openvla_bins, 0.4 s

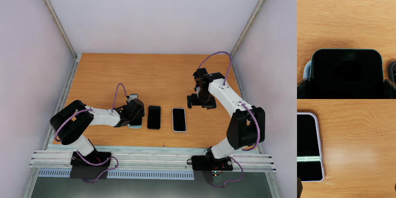R 267 46 918, 4 51 86, 100 1 -5, 92. L -70 51 1010, 18 -22 96, 98 -3 -19, 71. Camera 928, 0 -53 -85

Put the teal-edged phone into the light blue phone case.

128 128 128 128 128 128 255 127 129 129 127 128 127 169
